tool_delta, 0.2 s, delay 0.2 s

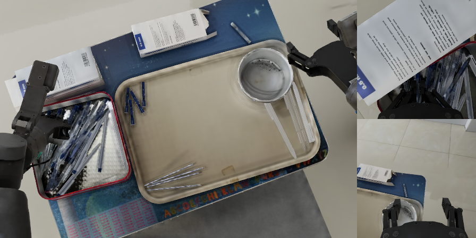R 224 947 286, -38 57 73, 88 -3 48, 72. L -237 1122 175, 11 91 40, 97 0 -26, 6. Camera 1151, 0 99 15, 100 0 0

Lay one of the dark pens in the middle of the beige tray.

L522500449501501500494
